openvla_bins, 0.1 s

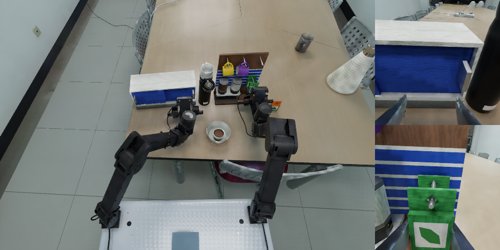R 335 -179 1027, -2 -87 50, 100 -3 0, 44. L -14 -113 1011, -6 -76 64, 100 -6 2, 57. Camera 921, -2 -50 -87

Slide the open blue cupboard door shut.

128 126 130 128 128 128 87 128 128 128 128 128 128 171
